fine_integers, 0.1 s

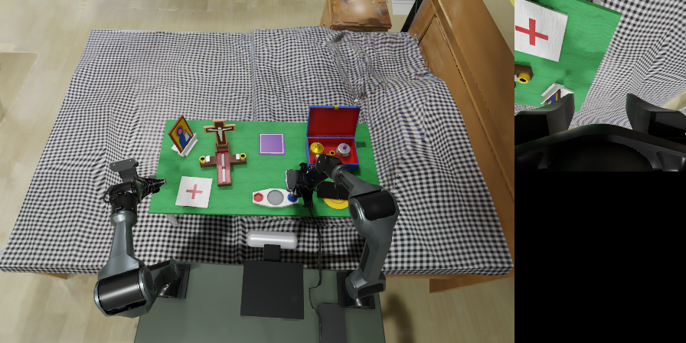R 329 -111 324, -1 34 -94, -100 -4 0, 20. L 264 397 459, 49 18 -85, -34 94 0, 61. Camera -138 21 1347, 47 1 -88, 5 -100 2
32860,-11093,32404,-20722,19941,3656,2033,26352,39727,45944,-4527,25538,1311,6090

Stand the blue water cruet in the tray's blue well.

32847,-11200,32687,-20738,19917,3632,2982,26368,39725,45962,-4536,25528,1301,6168
